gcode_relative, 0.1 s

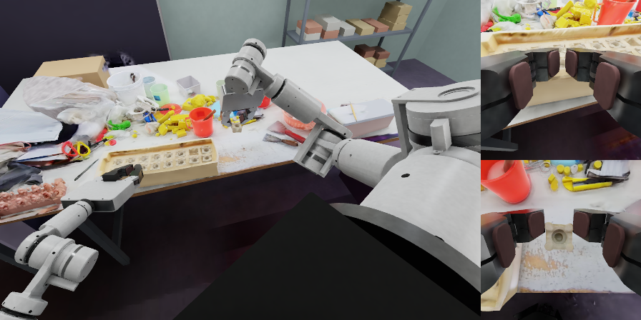R 667 -569 138, 42 -20 -88, -48 -88 -3, 35. L 750 -120 103, 63 -61 -47, -70 -72 1, 22. Base. Head -42 48. Camera 45 -42 785, 50 -45 -74, -67 -74 -1

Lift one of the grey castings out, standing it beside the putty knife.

T1 G91 G1 X-1.9 Y-2.3 Z-0.6 A0.2 B0.3 C0.4 S34.2
T2 G91 G1 X0.0 Y0.0 Z0.0 A0.0 B0.0 C0.0 S21.5
